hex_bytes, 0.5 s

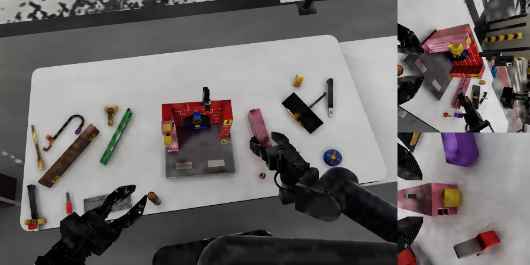R 220 889 321, -16 69 70, -97 1 -22, 55. L -155 713 105, 57 46 68, 77 1 -64, 32. Camera 925, 0 93 36, 100 0 0

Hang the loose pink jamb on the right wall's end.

8238088AA800800800749800800800800800800AC2
